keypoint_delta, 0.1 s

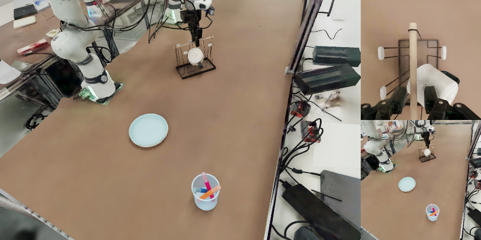R 26 559 1073, 1 100 1, 36 1 -93, 28. Camera 738, -8 75 66, 99 11 0

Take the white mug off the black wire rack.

R506464458466491525486506526
